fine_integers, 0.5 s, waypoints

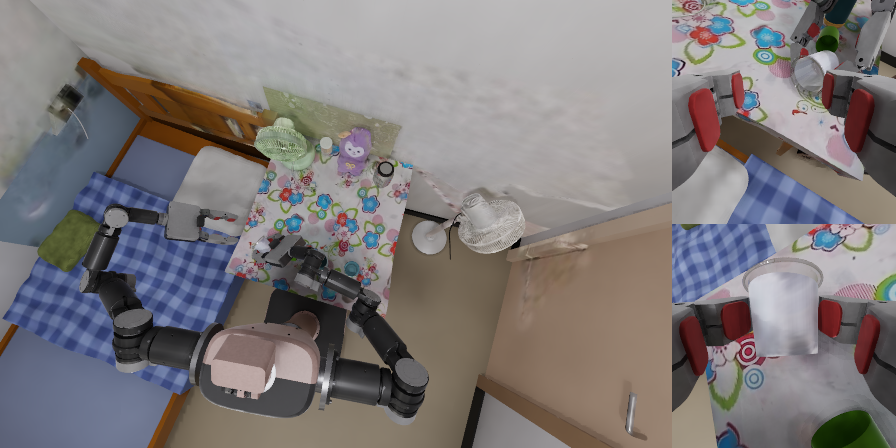R 375 208 40, 8 67 -74, 82 -47 -34, 47. L 420 321 125, 13 -73 -67, -95 -28 11, 91. Camera 222 -163 1338, 24 4 -97, 17 -99 0
37521,20830,3955,-22114,-11057,-5250,4702,41956,32096,12490,19904,-14165,7834,9058

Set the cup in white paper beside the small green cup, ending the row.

37487,21027,4155,-22084,-11060,-5303,8196,41911,32176,12434,19939,-14117,7840,9332
